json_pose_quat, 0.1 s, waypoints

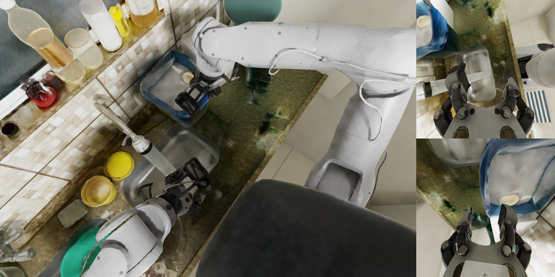R 457 -300 264, 20 -2 -98, 98 -5 20, 59. L 288 -49 280, 0 -70 -71, -96 18 -19, 76. Camera 209 -5 869, 21 -26 -94, -79 -61 0
{"right": {"position": [0.457, -0.300, 0.264], "rotation": [0.073, 0.722, 0.684, 0.066], "gripper": 0.059}, "left": {"position": [0.288, -0.049, 0.280], "rotation": [0.229, 0.562, -0.735, 0.303], "gripper": 0.076}}

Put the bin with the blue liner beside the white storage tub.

{"right": {"position": [0.429, -0.297, 0.294], "rotation": [0.075, 0.721, 0.685, 0.070], "gripper": 0.108}, "left": {"rotation": [0.231, 0.562, -0.734, 0.303]}}
